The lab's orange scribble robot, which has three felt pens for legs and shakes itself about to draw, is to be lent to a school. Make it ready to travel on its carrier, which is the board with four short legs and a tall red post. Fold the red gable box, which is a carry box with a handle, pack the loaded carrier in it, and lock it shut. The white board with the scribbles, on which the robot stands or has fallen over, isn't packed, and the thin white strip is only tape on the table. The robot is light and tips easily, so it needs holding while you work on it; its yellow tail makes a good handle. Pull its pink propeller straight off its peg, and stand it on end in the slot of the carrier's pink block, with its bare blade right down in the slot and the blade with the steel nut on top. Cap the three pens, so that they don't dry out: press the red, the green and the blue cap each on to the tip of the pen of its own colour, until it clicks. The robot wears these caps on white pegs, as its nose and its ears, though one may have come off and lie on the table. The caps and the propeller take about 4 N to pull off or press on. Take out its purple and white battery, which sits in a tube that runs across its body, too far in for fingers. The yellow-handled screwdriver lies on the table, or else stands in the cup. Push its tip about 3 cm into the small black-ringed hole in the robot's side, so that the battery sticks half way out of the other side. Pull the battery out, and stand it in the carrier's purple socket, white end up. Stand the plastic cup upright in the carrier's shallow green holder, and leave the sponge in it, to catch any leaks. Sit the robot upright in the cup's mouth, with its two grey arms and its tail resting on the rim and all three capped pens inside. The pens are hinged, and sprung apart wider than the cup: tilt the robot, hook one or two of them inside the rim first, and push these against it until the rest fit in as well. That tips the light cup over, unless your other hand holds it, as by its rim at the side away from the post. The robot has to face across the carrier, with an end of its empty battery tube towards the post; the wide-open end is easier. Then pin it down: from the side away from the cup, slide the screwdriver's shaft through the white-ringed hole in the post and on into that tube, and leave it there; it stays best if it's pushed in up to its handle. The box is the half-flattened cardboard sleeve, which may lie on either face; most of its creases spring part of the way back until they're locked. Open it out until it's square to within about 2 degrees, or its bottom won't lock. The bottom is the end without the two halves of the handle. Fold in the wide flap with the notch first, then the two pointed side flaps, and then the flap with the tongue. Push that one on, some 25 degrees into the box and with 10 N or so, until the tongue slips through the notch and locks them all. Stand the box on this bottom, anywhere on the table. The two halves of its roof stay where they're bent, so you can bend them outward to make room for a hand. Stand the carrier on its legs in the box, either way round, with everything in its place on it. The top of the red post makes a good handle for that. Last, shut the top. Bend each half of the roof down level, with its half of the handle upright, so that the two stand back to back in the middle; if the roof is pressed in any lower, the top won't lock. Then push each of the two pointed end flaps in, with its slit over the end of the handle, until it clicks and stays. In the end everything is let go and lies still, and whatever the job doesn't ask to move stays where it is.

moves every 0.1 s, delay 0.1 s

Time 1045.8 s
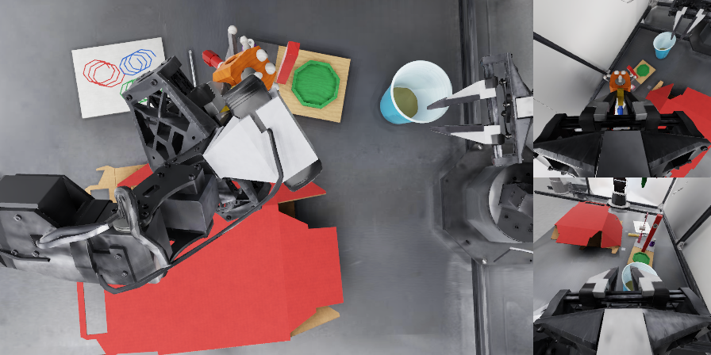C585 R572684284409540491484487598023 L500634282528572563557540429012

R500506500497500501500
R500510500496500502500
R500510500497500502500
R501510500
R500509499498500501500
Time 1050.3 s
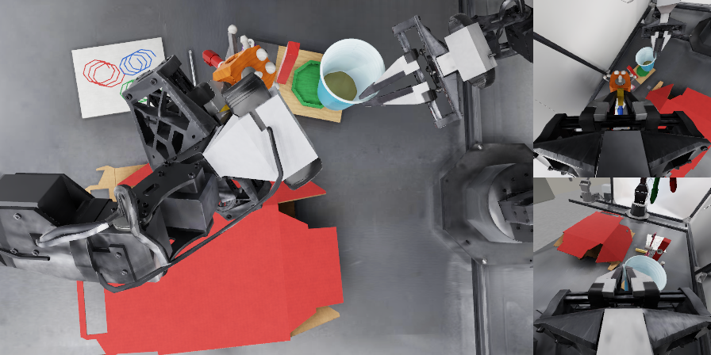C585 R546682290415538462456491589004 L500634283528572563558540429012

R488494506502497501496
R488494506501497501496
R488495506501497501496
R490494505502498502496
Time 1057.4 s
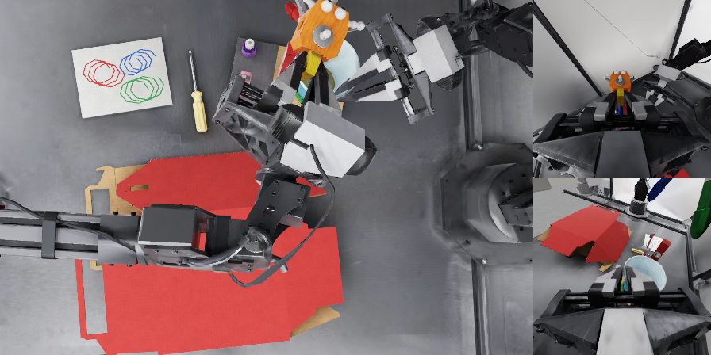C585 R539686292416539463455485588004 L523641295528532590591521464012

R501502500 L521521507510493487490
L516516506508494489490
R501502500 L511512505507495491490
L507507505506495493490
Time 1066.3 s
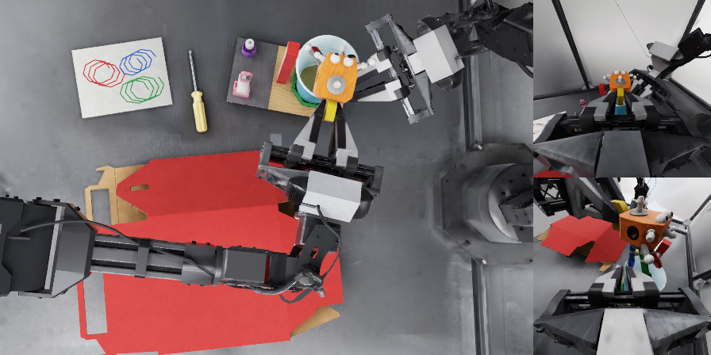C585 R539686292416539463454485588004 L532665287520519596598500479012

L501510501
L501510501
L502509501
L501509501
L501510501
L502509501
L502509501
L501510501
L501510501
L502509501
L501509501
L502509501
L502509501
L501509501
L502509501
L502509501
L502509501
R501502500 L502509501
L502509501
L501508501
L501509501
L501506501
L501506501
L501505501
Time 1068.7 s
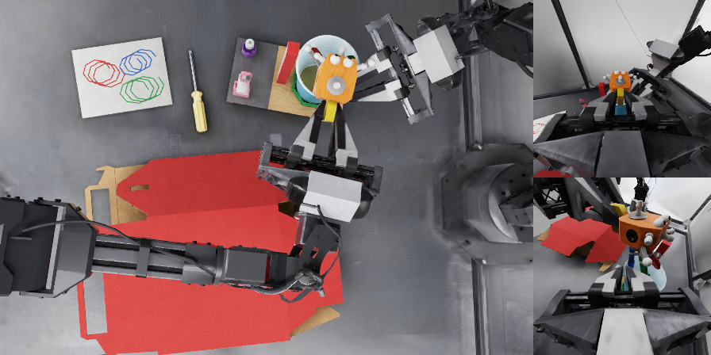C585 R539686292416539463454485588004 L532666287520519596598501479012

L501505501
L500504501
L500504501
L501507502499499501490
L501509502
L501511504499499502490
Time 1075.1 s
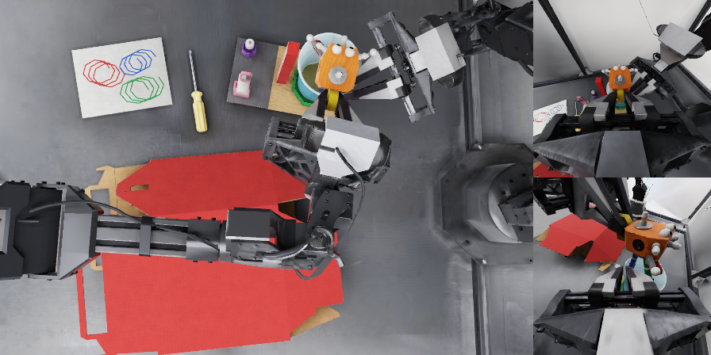C585 R539686293415539464456485588004 L533669291518546587598502479012

R498501497 L498495505
R498501496 L499496504
R498501497 L499497504
R498501496 L499496504
R498501496 L499496504
R498501496 L499496504
R499501497 L499496506
R499501497 L500495507
R498501496 L500495508500500501490
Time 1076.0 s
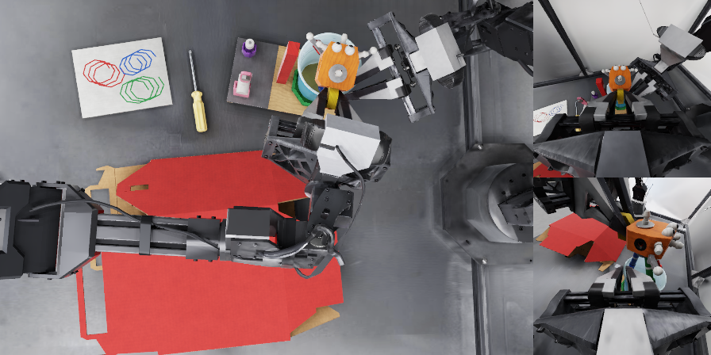C585 R539686293415539464456485588004 L533668292518546587598502479012

R498501496 L500495509
R498501496 L501497507499499501490
R499501497 L501500505
R499501497 L501505504
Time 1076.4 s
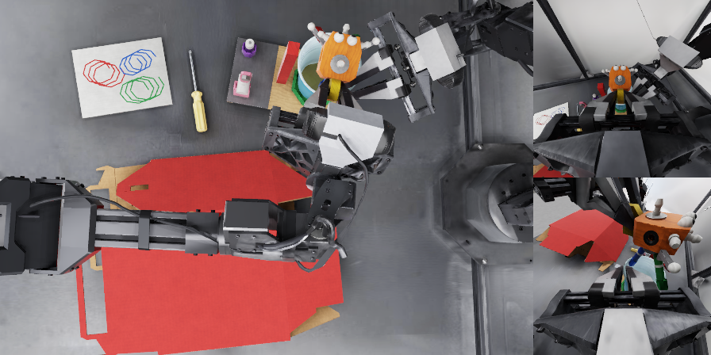C585 R539686293415539464456485588004 L533665294517547587598502480012

R498501496 L502509500
R499501497 L502510498
R499501497 L502509497
R498501496 L503510497
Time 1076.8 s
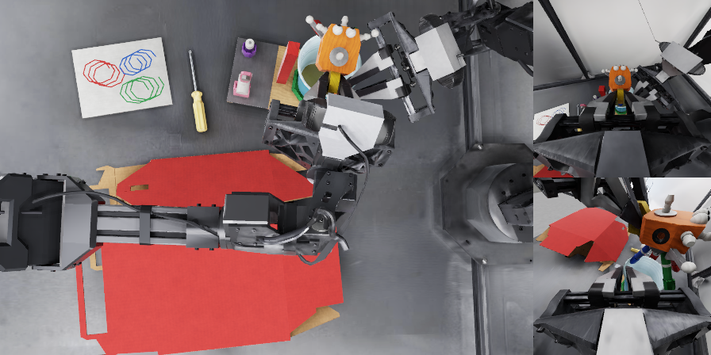C585 R539686293415539464456485588004 L533664296517547587598501481012

R499501497 L502509497
R499501497 L502510497
R499501497 L502509497
R499501497 L502510497
R499501497 L502509497
R499501497 L502510497
R499501497 L502509497
R499501497 L502509497
R499501497 L502509497
R499501497 L502509497
R499501497 L502509497
R499501497 L502508497
R499501497 L501506498
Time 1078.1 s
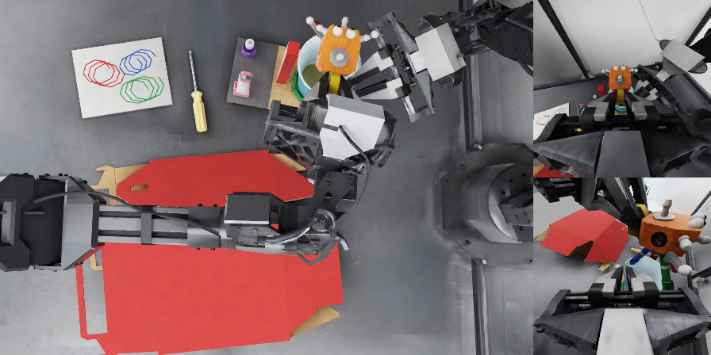C585 R539686293415539464456485588004 L533665296516547587598502481012

R499501497 L501503498
R499501497 L501503498
R499501497 L501503498
R499501497 L501501498
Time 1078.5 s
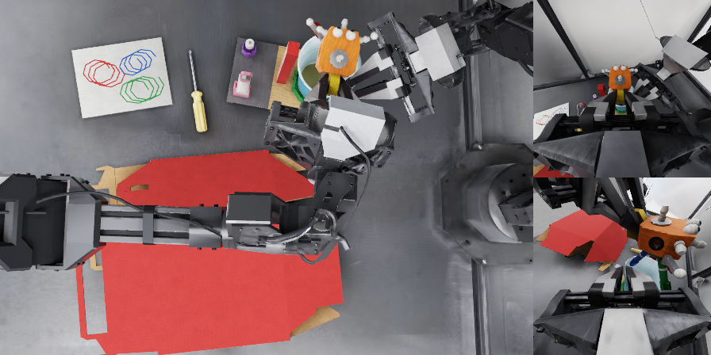C585 R539686293415539464456485588004 L533666296516547587598503481012

R499501497 L501501498
R499501497 L501501498
R499501497
R499501497 L499498495500503500490
R499501497 L498497491500506500490
R499501497 L497491488500507498490
R499501497 L496487486500507497490
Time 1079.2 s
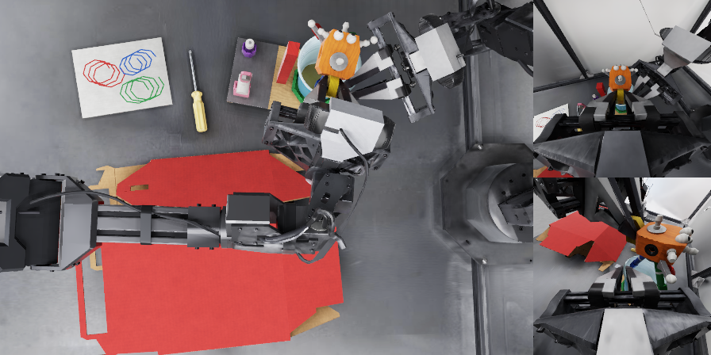C585 R539686293415539464456485588004 L533668295518547586597505477012

R499501497 L497487488500505498490
R499501497 L496489488500504498490
R499501497 L495490489499504498490
R499501497 L496491489499504498490
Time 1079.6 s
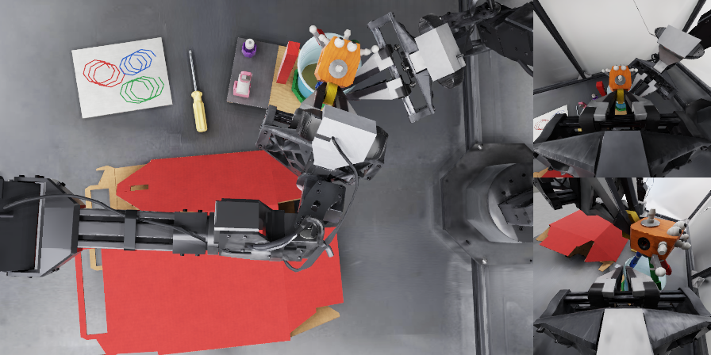C585 R539686293415539464456485588004 L532668293523547585596504472012

R499501497 L496491489499504498490
R499501497 L495492488498504499490
R499501497 L496492490499503499490
R499501497 L497491493
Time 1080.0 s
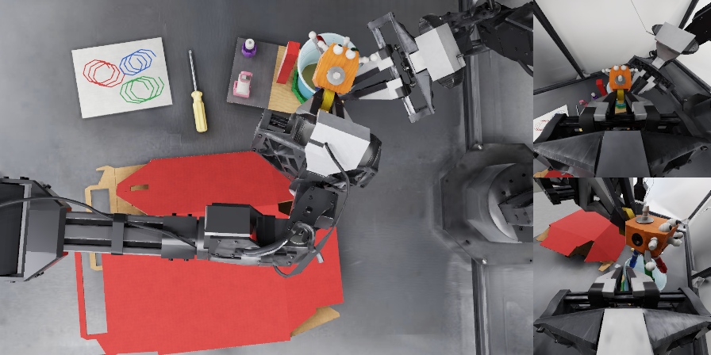C585 R539686293415539464456485588004 L532668290526548584595504468012

R499501497 L497491495
R499501497 L497490496
R499501497 L497489497
R499501497 L498489497499501497490
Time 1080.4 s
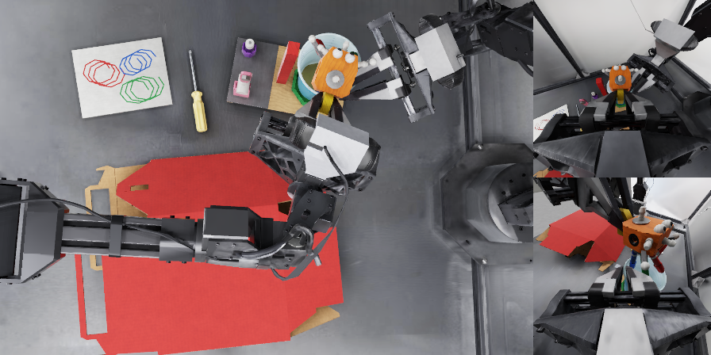C585 R539686293415539464456485588004 L531668290526548583594505467012

R499501497 L498489496499501497490
R499501497 L498489496
R499501497 L498489497
R499501497 L498488497
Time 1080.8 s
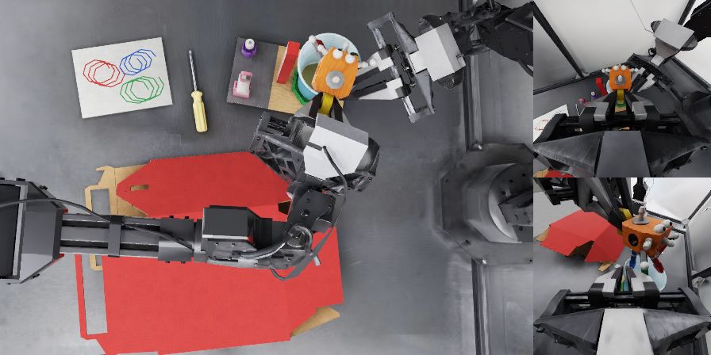C585 R539686293415539464456485588004 L531668290527549583594504467012

R499501497 L498488497
R499501497 L498489497
R499501497 L498489497
R499501497 L498491498
R499501497 L499495498
R499501497 L500498498
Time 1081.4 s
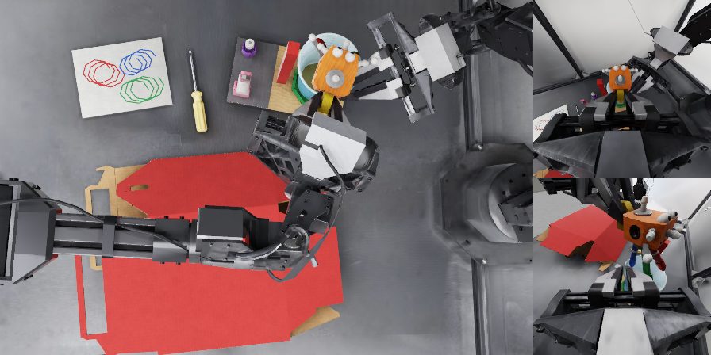C585 R539686293415539464456485588004 L531666289528548583594502467012

R499501497
R499501497
R499501497
R499501497 L500502501
R499501497 L499505501
R499501497 L499506501499500501490
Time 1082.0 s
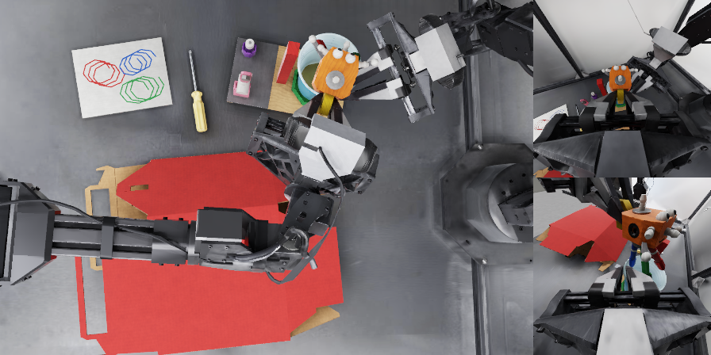C585 R539686293415539464456485588004 L531666289528548583594502467012

R499501497 L500506501
R499501497 L500506501498500501490
R499501497 L500508502497500501490
R499501497 L500506503
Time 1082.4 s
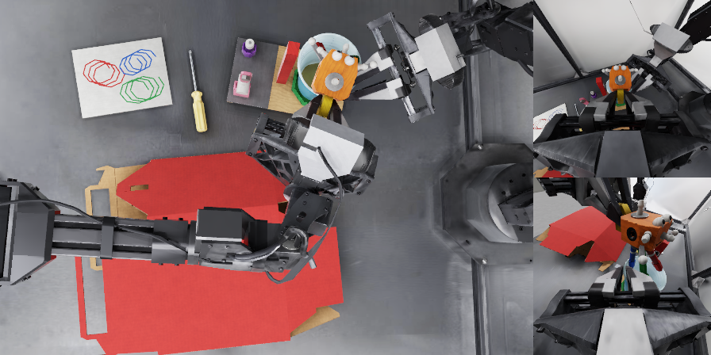C585 R539686293415539464456485588004 L531667288529549582594502466012

R499501497 L500505504
R499501497 L499503505
R499501497 L499503505
R499501497 L499503505
R499501497 L499503505
R499501497 L499503505
R499501497 L499503505
R499501497 L499503504
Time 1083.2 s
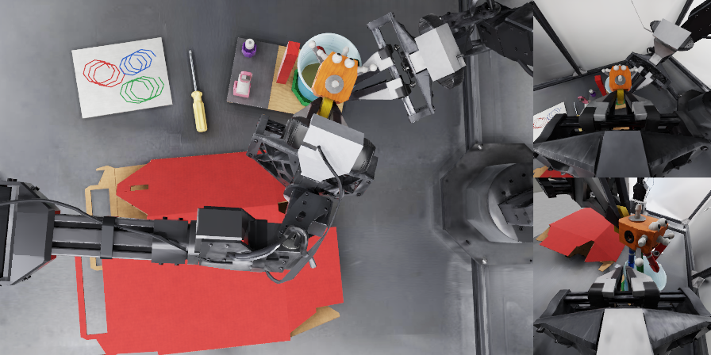C585 R539686293415539464456485588004 L531668288529551581594501466012

R499501497 L499502504
R499501497 L500502502
R499501497 L500502501
R499501497
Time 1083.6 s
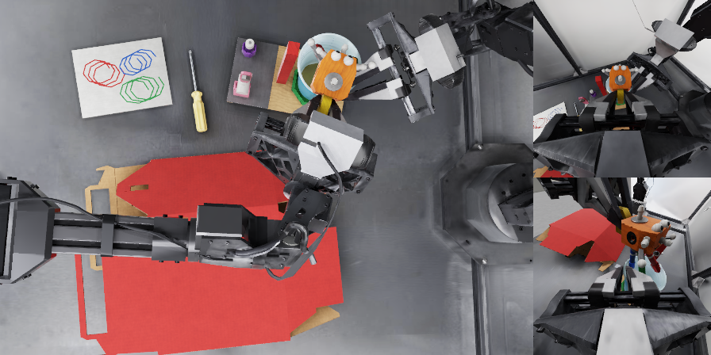C585 R539686293415539464456485588004 L531668289529551581594501466012

R499501497
R499501497
R499501497
R499501497
R499501497
R499501497
R499501497 L500501503499500501490
R499501497 L501502505497500502490
R499501497 L501501508494499502490
R499501497 L503500508493499502490
R499501497 L503500507493499502490
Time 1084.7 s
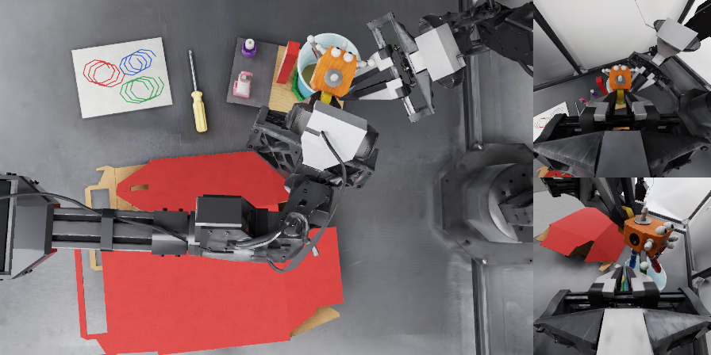C585 R539686293415539464456485588004 L531667290528555579594502466012

R499501497 L504504506493499503490
R499501497 L504506504495499502490
R499501497 L503506502
R499501497 L502506501
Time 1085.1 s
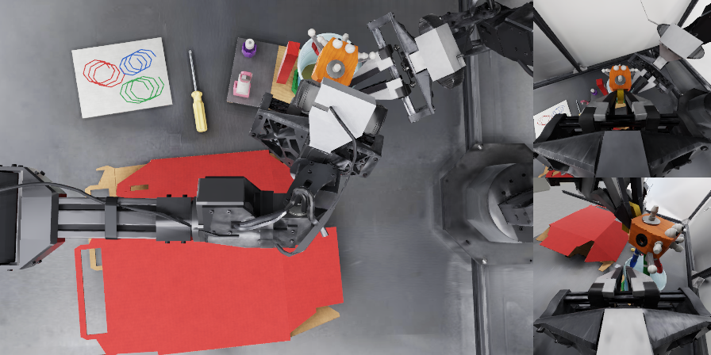C585 R539686293415539464456485588004 L531666292526561575594501466012

R499501497 L502506499
R499501497 L502507499
R499501497 L502507499
R499501497 L502507499
R499501497 L502507499
R499501497 L502507499
R499501497 L502506499
R499501497 L502503500
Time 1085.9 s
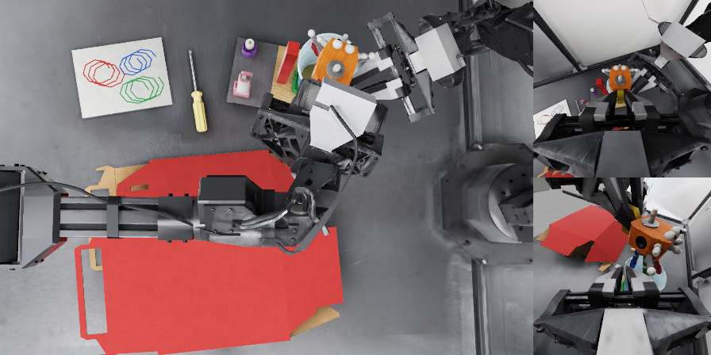C585 R539686293415539464456485588004 L531667292525561575594502467012

R499501497 L501502501
R499501497
R499501497
R499501497 L502501502500498500490
R499501497 L504501504501496500490
R499501497 L504501505501494500490
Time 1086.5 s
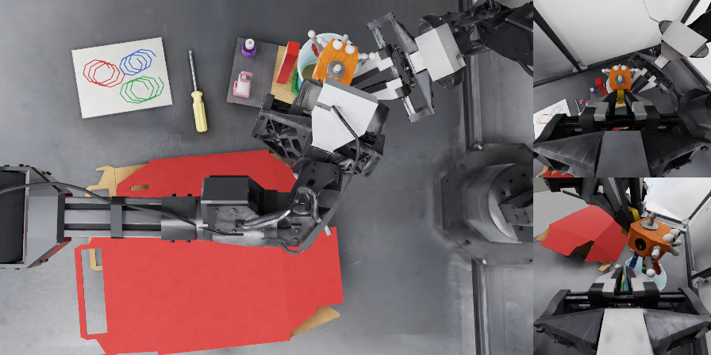C585 R539686293415539464456485588004 L532668292524561575595501468012

R499501497 L504502508501493500490
R499501497 L502502506501495500490
R499501497 L500503506
R499501497 L500502504
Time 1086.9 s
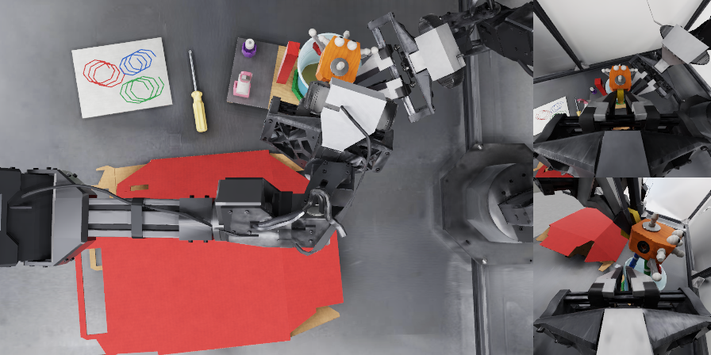C585 R539686293415539464456485588004 L533668293520561577597501474012

R499500497 L500502504
R499501497 L500501504
R499501497 L500501504
R499500497 L499501504
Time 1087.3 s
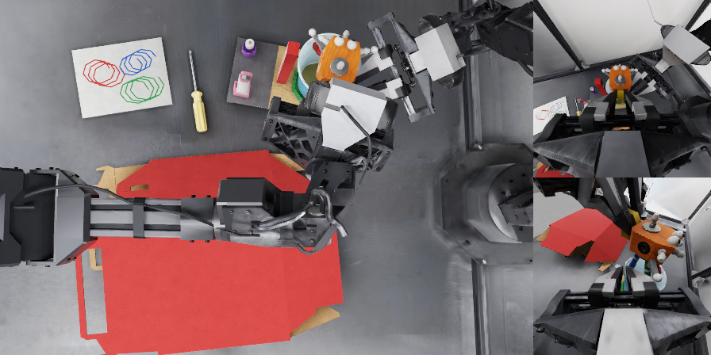C585 R539686293415539464456485588004 L533668293520561577597501475012

R499501497 L499501504
R499500497 L499501504
R499501497 L499501504
R499501497 L499501504
R499501497 L499501503
R499501497
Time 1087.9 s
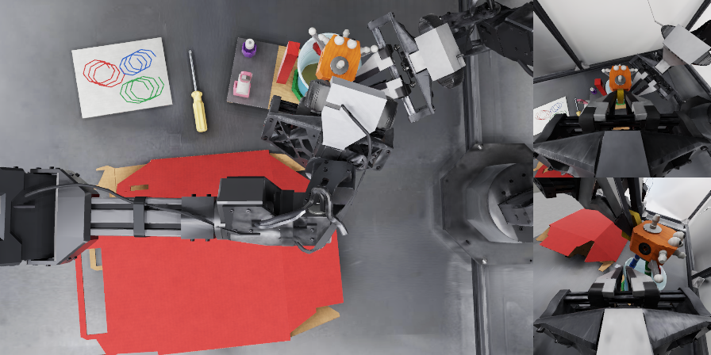C585 R539686293415539464456485588004 L533668294520561577597501475012

R499501497
R499500497
R499500497
R499501497 L499498501
R499501497 L499498501
R499501497 L499498501
R499501497
R499501497 L500497501
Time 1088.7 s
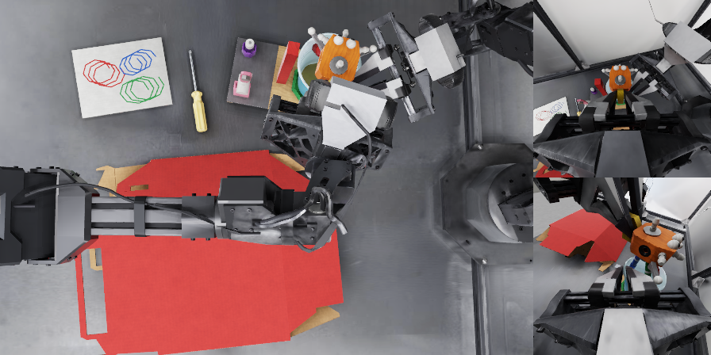C585 R539686293415539464456485588004 L533669294519561577597502474012

R499501497 L500497501
R499501497 L500497501
R499500497 L500497501
R499501497 L500497501
R499501497 L500498501
R499501497 L500498501
R499501497 L500497501
R499501497 L500497501
R499500497 L500497501
R499501497 L500497501
R499501497 L499500501502499500490
R499501497 L498502501503498499490
R499501497 L498503501504497499490
R499501497 L498503499505498499490
R499501497 L499504497505498499490
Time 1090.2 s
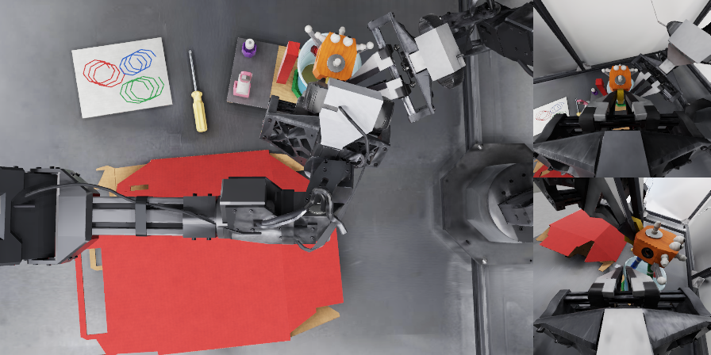C585 R539686293415539464456485588004 L532670295517558580597502477012

R499501497 L500506496504499499490
R499501497 L501505496503499499490
R499501497 L501507497
R499501497 L501506498
